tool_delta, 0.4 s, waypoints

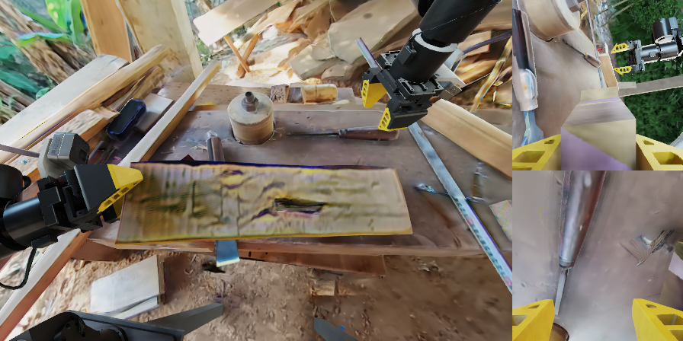R 212 296 286, -11 99 0, 19 3 -98, 52. L -190 259 134, 84 17 51, 28 -95 -14, 40. Camera 404, -5 87 49, 100 6 0

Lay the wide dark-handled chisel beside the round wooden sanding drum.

R424495502501507454501 L500500500500500500461
